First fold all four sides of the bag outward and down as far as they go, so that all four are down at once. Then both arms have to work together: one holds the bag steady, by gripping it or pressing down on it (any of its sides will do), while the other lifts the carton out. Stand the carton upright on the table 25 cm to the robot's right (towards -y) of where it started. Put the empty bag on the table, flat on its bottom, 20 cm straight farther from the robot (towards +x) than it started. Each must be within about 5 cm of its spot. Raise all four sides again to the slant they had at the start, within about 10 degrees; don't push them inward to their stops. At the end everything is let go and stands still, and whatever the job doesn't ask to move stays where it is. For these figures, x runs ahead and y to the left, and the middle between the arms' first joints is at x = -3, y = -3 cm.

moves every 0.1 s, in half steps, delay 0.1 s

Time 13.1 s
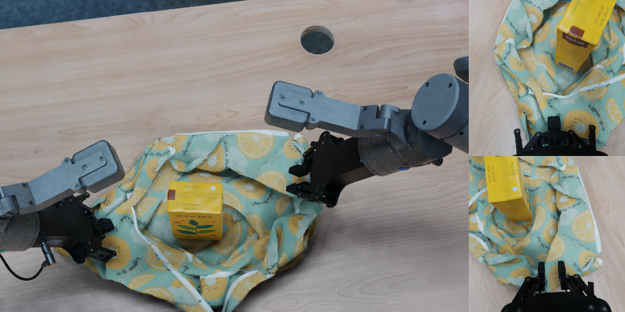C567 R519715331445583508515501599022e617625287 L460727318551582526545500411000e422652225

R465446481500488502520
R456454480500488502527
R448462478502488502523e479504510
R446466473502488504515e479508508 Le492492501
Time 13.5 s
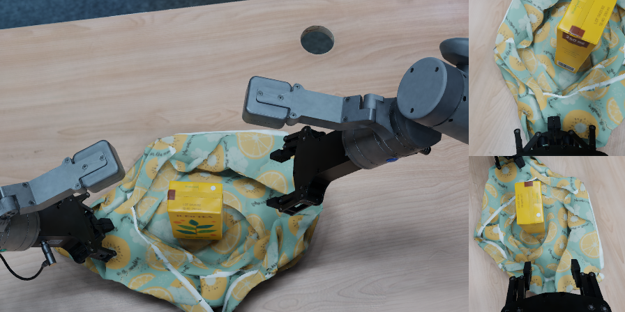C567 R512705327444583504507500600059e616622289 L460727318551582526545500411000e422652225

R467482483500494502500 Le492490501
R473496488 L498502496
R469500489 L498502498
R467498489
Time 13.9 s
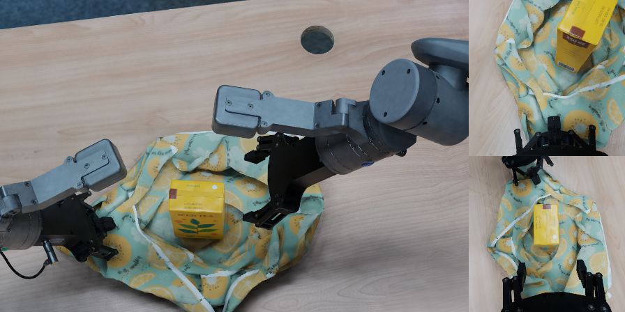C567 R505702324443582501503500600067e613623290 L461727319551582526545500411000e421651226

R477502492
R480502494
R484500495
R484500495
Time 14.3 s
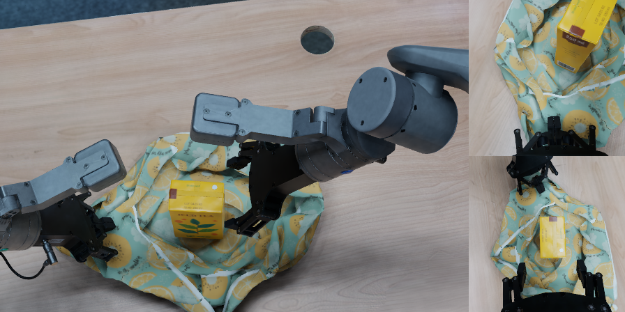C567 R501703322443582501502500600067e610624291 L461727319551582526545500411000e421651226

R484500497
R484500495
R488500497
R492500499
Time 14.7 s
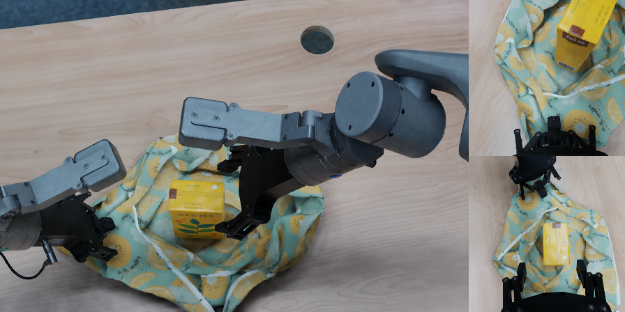C567 R498703321443582501502500600067e608625292 L461727319551582526545500411000e421651226

hold
hold
hold
hold
R525502516500508500460
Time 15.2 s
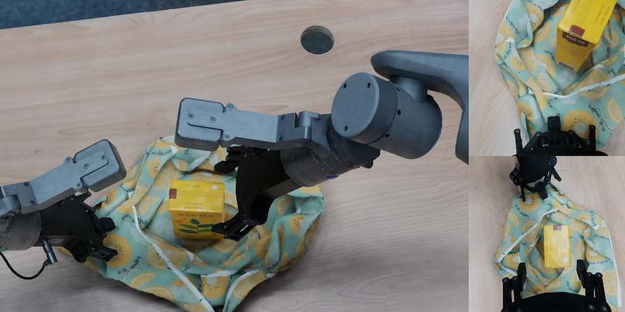C567 R497703321443582501502500600067e608625292 L461727319551582526545500411000e421651226

R552504530500514500460
R565506536498518498470
R559516533498516500468
R555528533500514500476
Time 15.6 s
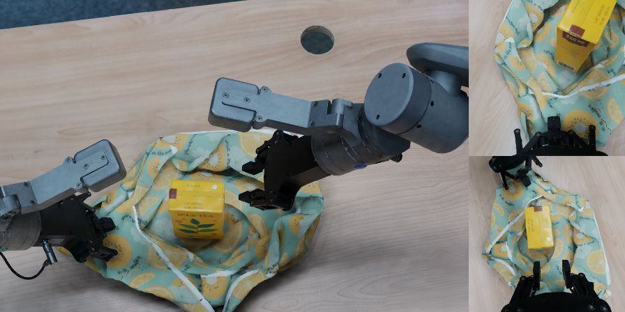C567 R507704326443582506512501599025e613625289 L461727319551582526545500411000e421651226

R542526524500510498486
R527538516500504498494 L500502500
R519554512
R521564508
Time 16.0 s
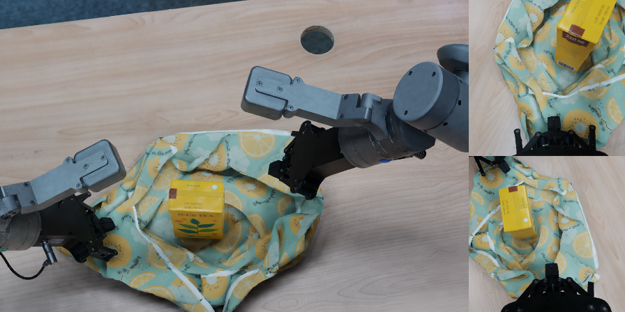C567 R514710332444582510518500598000e616627287 L461727319551582526545500411000e421651226

R518556505e493528491
R512544505e493526493
R510532503
R510524503
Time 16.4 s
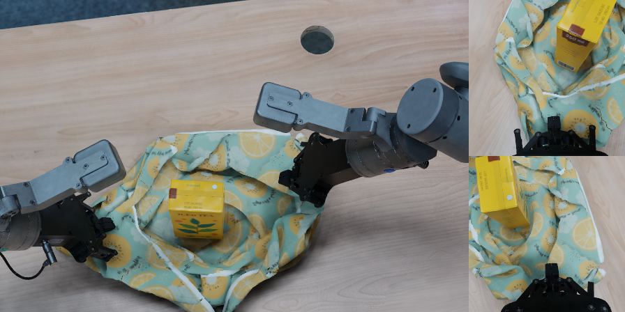C567 R517720333444583510518500598000e615631286 L461727319551582526545500411000e421651226

R512520501
R510520497
R508516499
R510516499 L500502498
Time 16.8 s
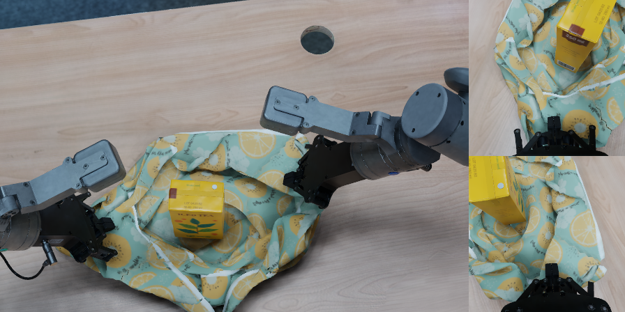C567 R519723334444582510518500598000e615632286 L461727319551582526545500411000e421651226

R508516499
R508516497
R508512497
R506510497
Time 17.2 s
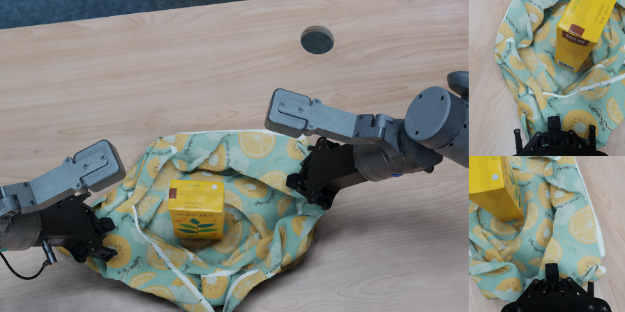C567 R520725334444582510518500598000e615633285 L461727319551582526545500411000e421651226

R504508496
R504506496
R504506496
R504506496
R502504496
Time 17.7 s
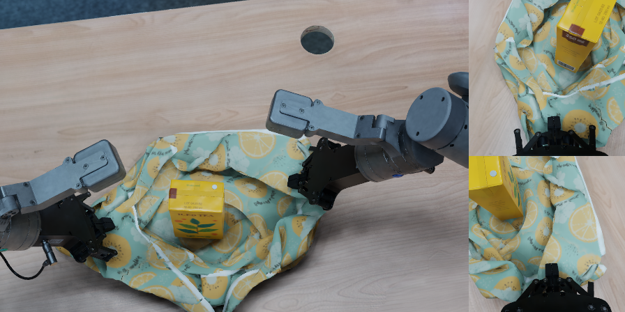C567 R520726334444582510518500598000e615633285 L461727319551582526545500411000e421651226

R502504496
R502502496
hold
R498460496500500500517
R496418496500498500517
R472396494502492504540
R453396488504486504532
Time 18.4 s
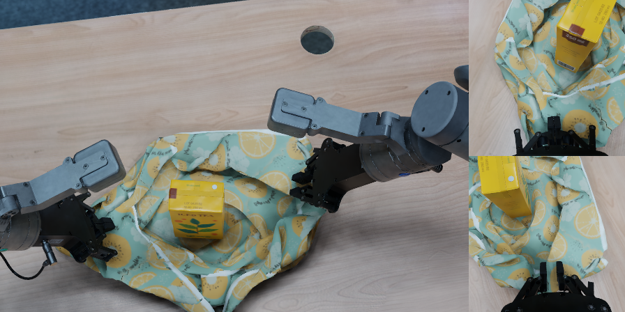C567 R520718331445583507516502599018e617630285 L461727319551582526545500411000e421651226

R442422477504484504540
R440442479503486506529
R444456479502488504518e479504510
R463468491502494502506e486506505
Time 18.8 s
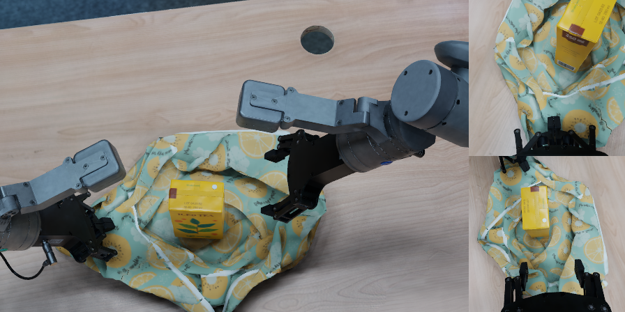C567 R511706326443582503506501600065e616626288 L461727319551582526545500411000e421651226

R464482493
R467494491
R463492491
R470492495
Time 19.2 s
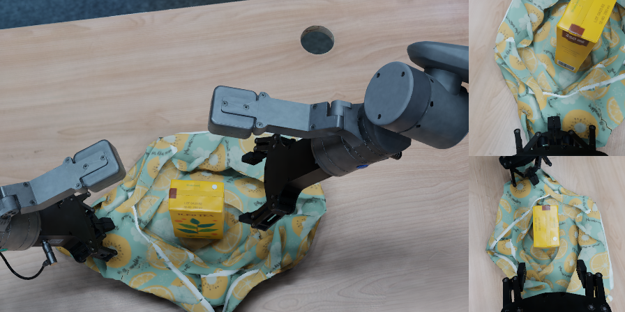C567 R504704324443582502504501600067e612627289 L461727319551582526545500411000e421651226

R476492498
R480492498
R480492500
R480492500
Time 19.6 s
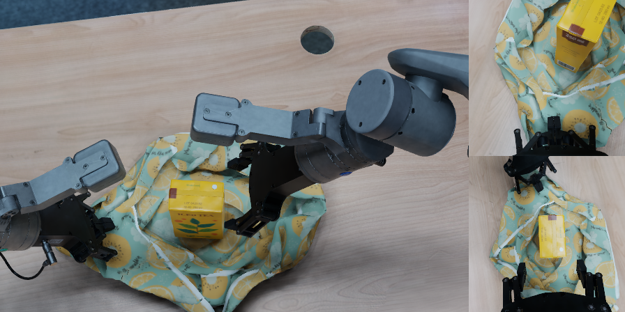C567 R501704322443582502504501600067e610628290 L461727319551582526545500411000e421651226

R482492500
R484492501
R490492503
R494490505
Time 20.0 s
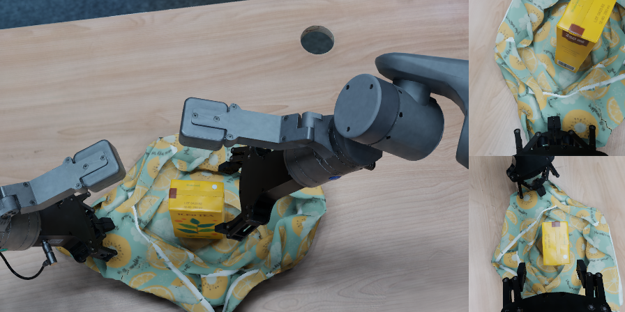C567 R498704321443582502504501600067e608629290 L461727319551582526545500411000e421651226

R496490506
R496490506
R496490506
R495492508
R496494506
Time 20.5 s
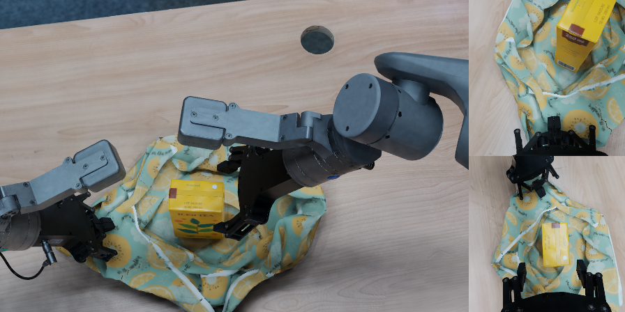C567 R498704321443582502504501600067e608629290 L461727319551582526545500411000e421651226

R498496502
R498496502
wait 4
R490516503
R479530506
R480536504500498500500
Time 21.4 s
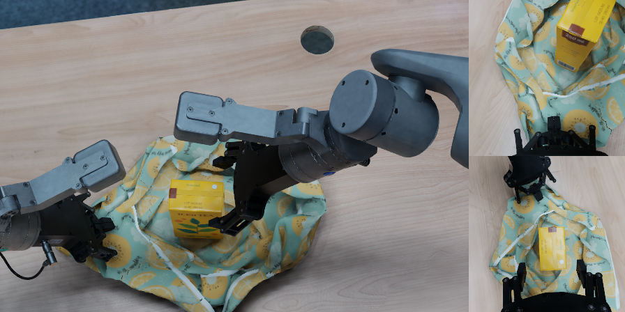C567 R496704323442581502505500600067e606630291 L461727319551582526545500411000e421651226

R486532503
R492524501
R492520499500500498488
R492520497500500498488
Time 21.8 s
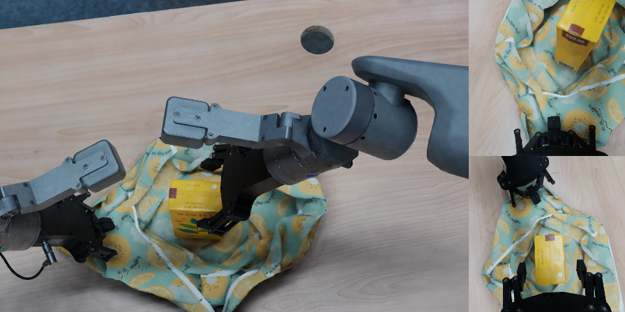C567 R493709324442581502504500600066e602632291 L460727319551582526545500411000e421651226

R492520497500498500492
R494518498
R494518498
R494516496
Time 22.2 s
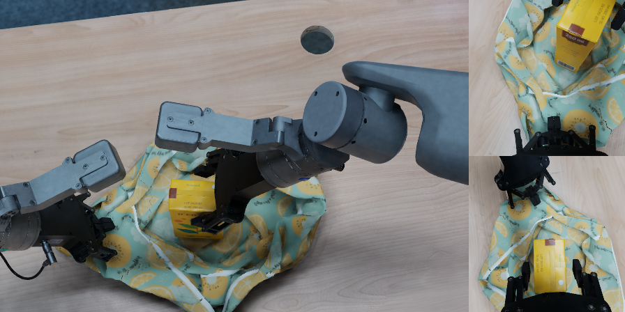C567 R491711324442581502504500600057e600633291 L460727319551582526545500411000e421651226

R498512496500500498460
R502508498500500498460
R502506498500500498460
R502506498498500500462
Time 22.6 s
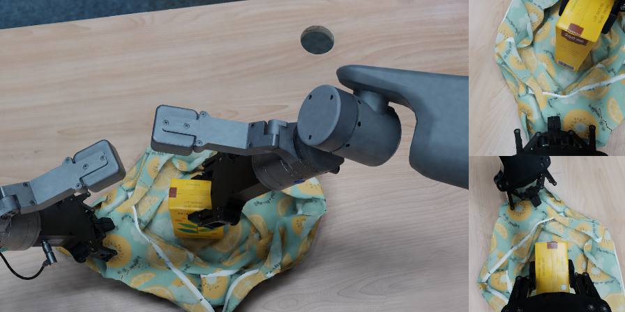C567 R490712324442581502504500600039e599633291 L460727319551582526545500411000e421651226

R502506498498500500462
R502506498500500498462
R502506498
R502506498
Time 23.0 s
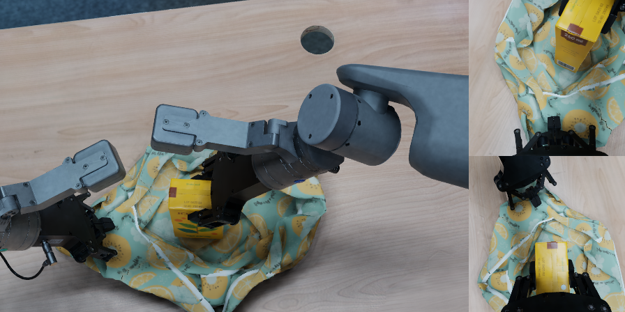C567 R490712324442581502504500600039e599633291 L460727319551582526545500411000e421651226

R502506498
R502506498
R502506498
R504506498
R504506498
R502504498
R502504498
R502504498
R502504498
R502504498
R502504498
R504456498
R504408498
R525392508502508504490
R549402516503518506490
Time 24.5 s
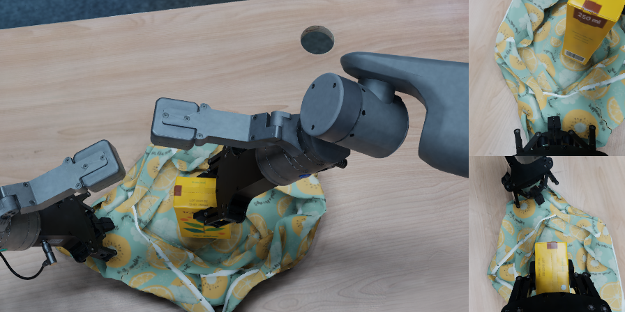C567 R492704323443582502505501600038e602630291 L460727319551582526545500411000e421651226

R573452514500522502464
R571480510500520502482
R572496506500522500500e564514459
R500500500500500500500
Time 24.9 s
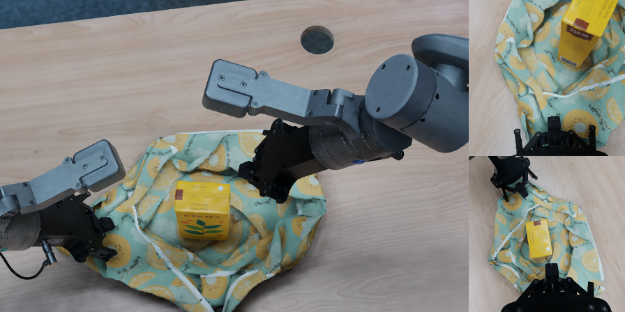C567 R506695326444582512520500598000e615628287 L460727319551582526545500411000e421651226

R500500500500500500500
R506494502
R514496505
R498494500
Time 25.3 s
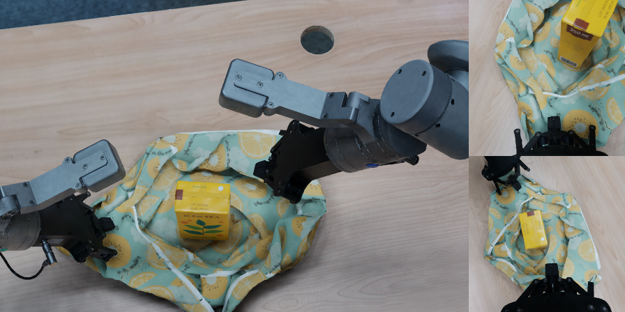C567 R508696326445583513522499598000e617629285 L460727319551582526545500411000e421651226

R498492500
R496492500
R496492502
R498496502
hold
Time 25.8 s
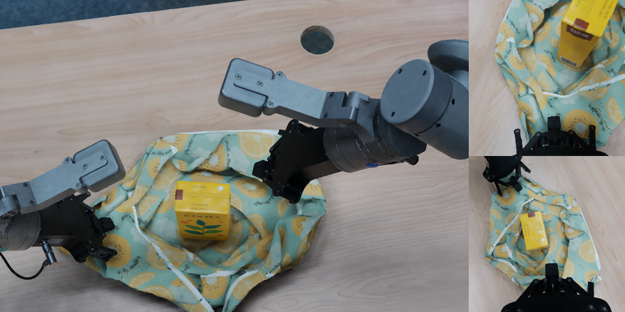C567 R508695326445582513522499598000e617629286 L460727319551582526545500411000e421651226

hold
R486510495500492502535
R475518490500484502535
R477524490500484500528
R486514495500492500509
R490512495500494500537
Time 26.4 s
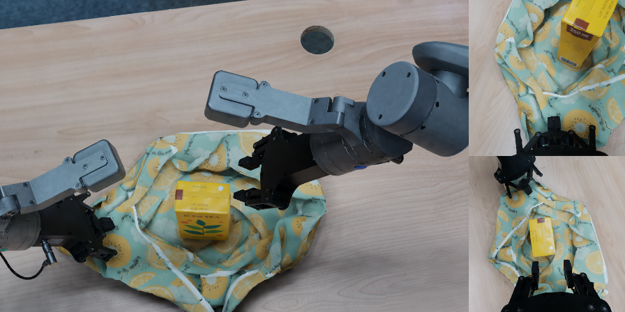C567 R504698324442581508513500599033e614629287 L460727319551582526545500411000e421651226

R488512495500492500536
R488514495500492498525
R488512497500494500508
R488510497500494500500
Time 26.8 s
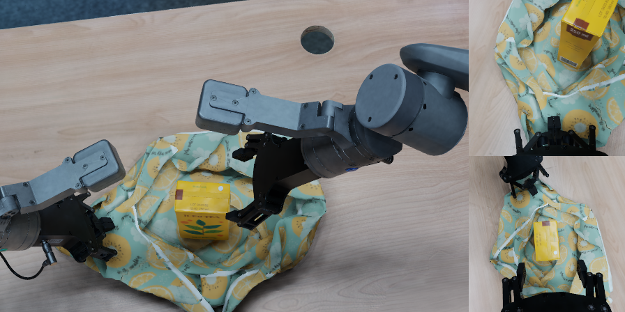C567 R502700323442581505509500600069e612629288 L460727319551582526545500411000e421651226

R490512497500492500500
R490510495500492500500
R496508498
R500504500
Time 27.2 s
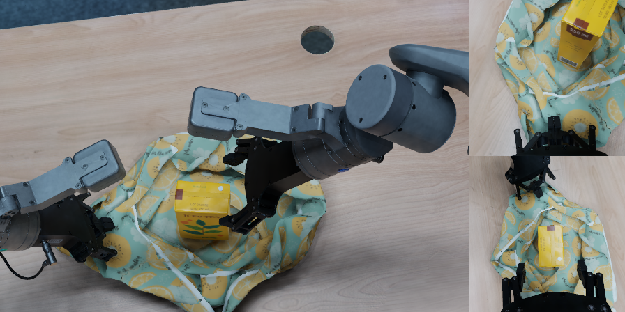C567 R499702322441581502504501600069e610629289 L460727319551582526545500411000e421651226

hold
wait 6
R488518501500502500495
R478530502500502500495
R478534498
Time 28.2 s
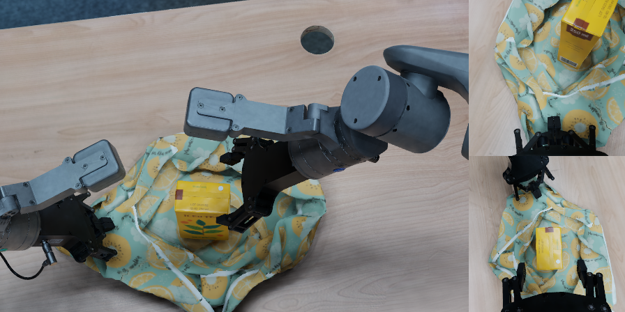C567 R498704323442581502504500600067e608630290 L460727319551582526545500411000e421651226

R484528499
R488524499
R490520499500502500491
R490516499500502500491
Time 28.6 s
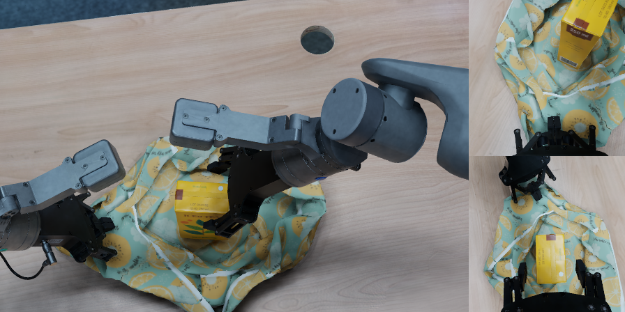C567 R495709323442581502505500600064e604633290 L460727319551582526545500411000e421651226

R490514497500500500494
R492514499
R492514499
R494514499
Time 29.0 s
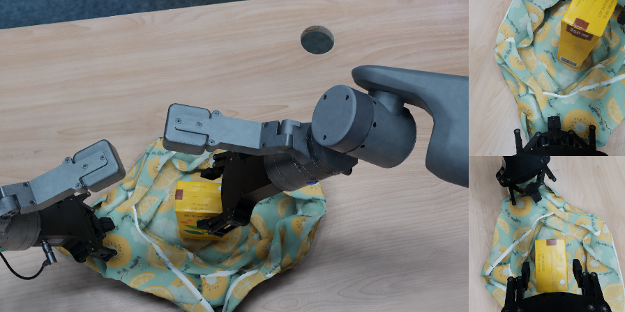C567 R493711323441581503505500600057e602634290 L460727319551582526545500411000e421651226

R496508498500500500460
R500504498500500500460
R500502498500500500460
R500502498500500500462
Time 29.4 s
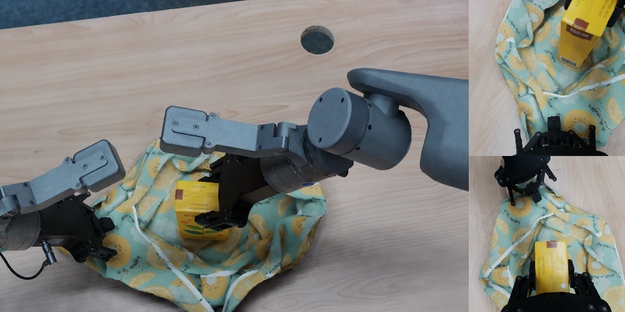C567 R492712323441581503505500600039e601635290 L460727319551582526545500411000e421651226

R500502500500500500462
R500502500500500500462
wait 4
R500494500
R500484498
R500474500
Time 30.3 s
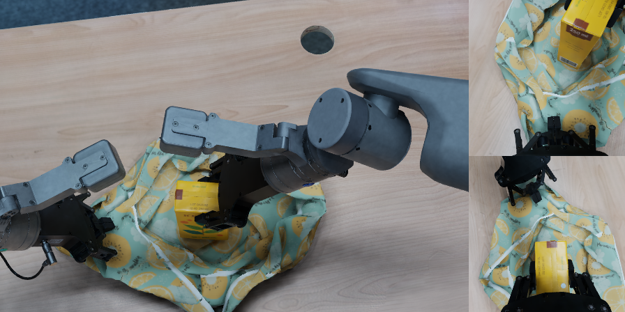C567 R492712323442581503505500600038e601634290 L460727319551582526545500411000e421651226

R500466502
R496456506
R496452506
R496464506
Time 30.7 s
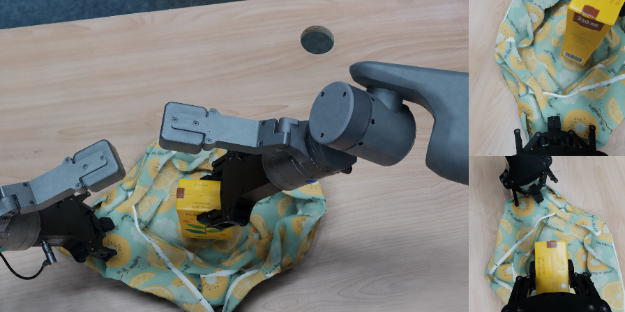C567 R493708322442582502505500600038e603633290 L460727319551582526545500411000e421651226

R496480506
R498488502
R498490502
R498490504
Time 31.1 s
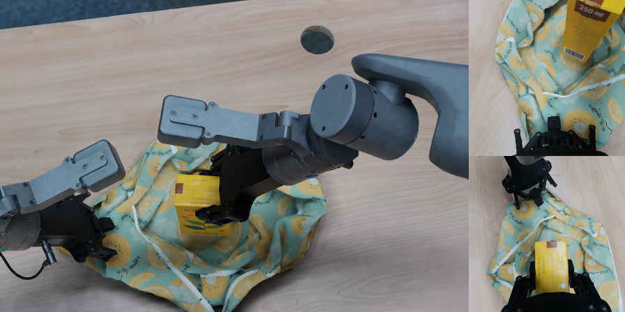C567 R493705323442582503505500600038e603632291 L460727319551582526545500411000e421651226

R496490504
R498492502
R498494502
hold
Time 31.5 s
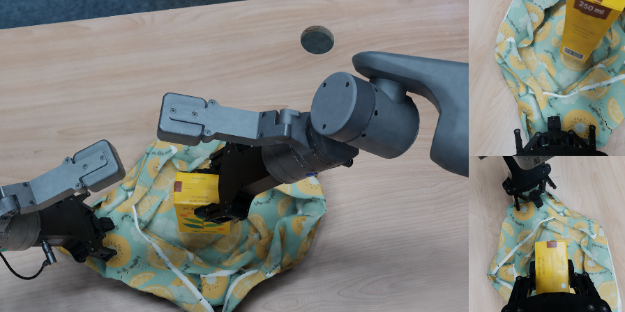C567 R492704323442581503505500600038e603632291 L460727319551582526545500411000e421651226

hold
hold
hold
R514462501500504500490
R526424502500508500490
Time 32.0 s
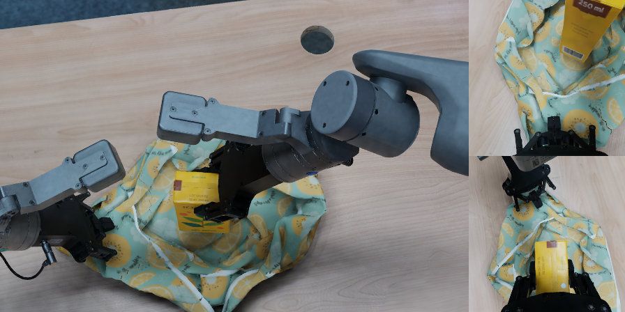C567 R493703323442581503505501600038e604631290 L460727319551582526545500411000e421651226

R545438512502516500490
R563474513502520500490
R576500506500520500490
R574502504498520500490
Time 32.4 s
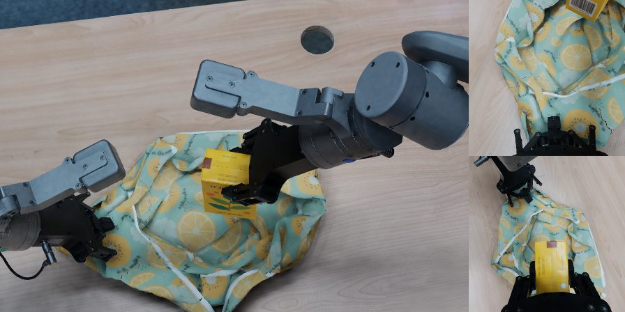C567 R503694325443581510517500599038e614629287 L460727319551582526545500411000e421651226

R572502506498522500490
R572502508500522500490
R572504506500522500490
R574504504500522500490
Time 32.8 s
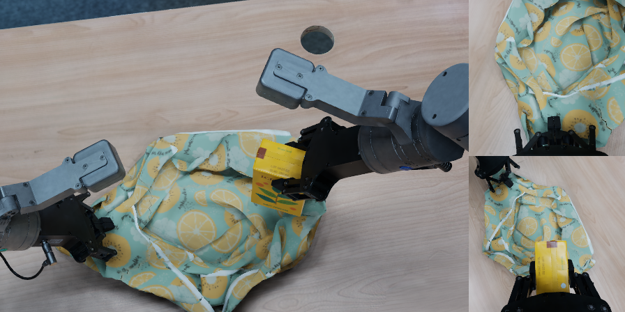C567 R518693327445581518532500595038e626629280 L460727319551582526545500411000e421651226

R574502504500522500490
R574502506500522500490
R572502506500522500490
R572502506500520500490
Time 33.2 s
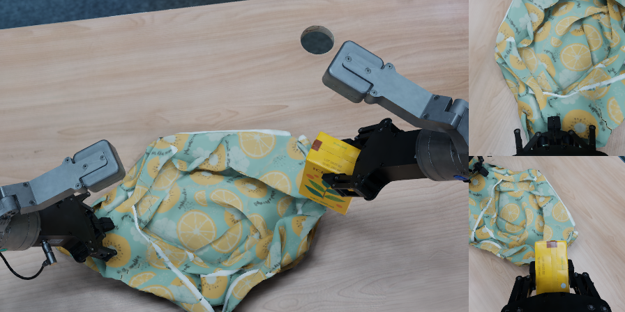C567 R533694328448581527547500588038e635628271 L460727319551582526545500411000e421651226

R572504506500520500490
R576506508500522500490
R570504506500522500490
R562526505498518498490
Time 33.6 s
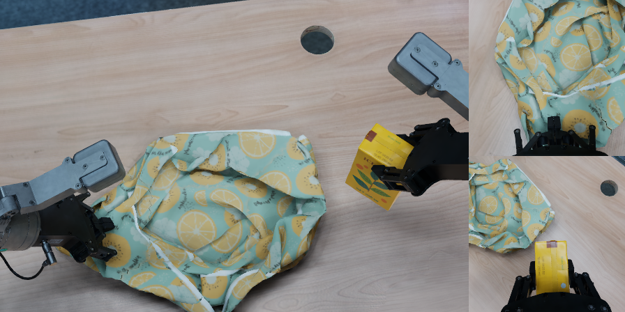C567 R547694330453581535560501580038e643624263 L460727319551582526545500411000e421651226

R552546504498514500490
R536542501500510500490e508510481
R518544496e499518490
R502544496
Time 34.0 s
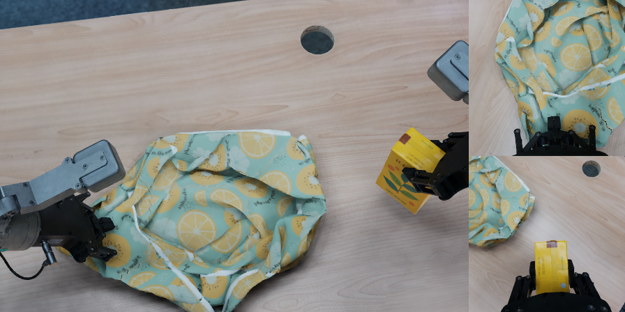C567 R556700331456581539567501575038e645624258 L460727319551582526545500411000e421651226

R500542498
R500534496
R498528496
R498524496
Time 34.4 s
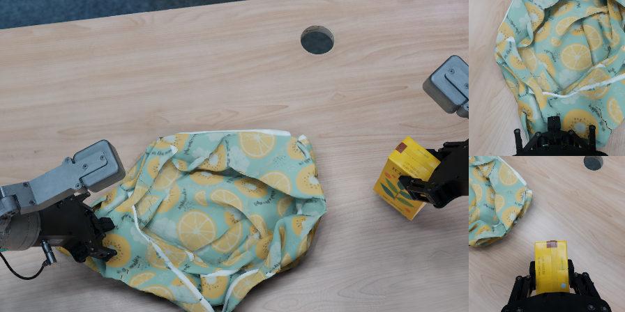C567 R556707332456581539567501574038e644626258 L460727319551582526545500411000e421651226

R501522494
R500522496
R500520496
R498518496
